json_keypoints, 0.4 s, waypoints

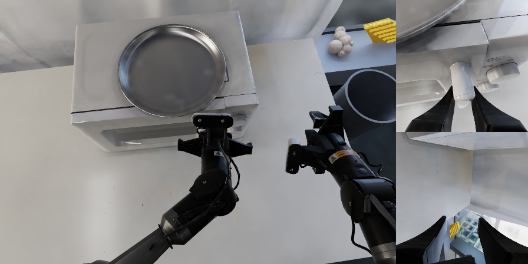R 383 -321 229, 80 -7 -60, 60 -2 80, 43. L 403 -93 193, 73 -12 -67, -16 -99 0, 21. Camera 197 -30 781, 34 -4 -94, -11 -99 0
{"right": {"points": [287.6, -312.1, 301.0, 364.4, -320.1, 203.9, 402.2, -321.3, 254.2]}, "left": {"points": [315.2, -78.7, 274.4, 399.3, -113.3, 193.4, 405.9, -73.1, 193.4]}}

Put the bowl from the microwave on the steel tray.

{"right": {"points": [287.6, -302.1, 297.7, 363.7, -307.1, 199.7, 402.3, -307.5, 250.5]}, "left": {"points": [218.9, -14.3, 274.4, 290.8, -67.3, 193.7, 300.9, -49.4, 193.5]}}
